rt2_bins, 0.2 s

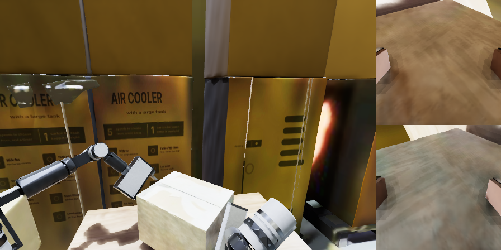R 610 -118 167, 82 -9 -57, -51 34 -79, 74. L 784 144 166, 24 -61 -75, 68 -45 58, 74. Base. Camera 111 0 623, 97 1 -23, 1 -100 0

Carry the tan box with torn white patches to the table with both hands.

0 126 129 125 127 128 125 0 130 128 125 127 129 125 0 128 128 128
